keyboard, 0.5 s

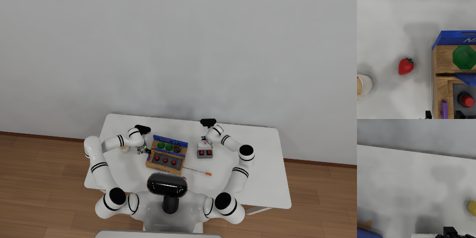R 211 1259 589, 0 95 33, 100 -1 3, 0. L -206 1245 481, 3 99 11, 97 0 -25, 42. Camera 1396, 1 86 51, 100 -1 0

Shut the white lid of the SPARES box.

R> a1 f10 s29
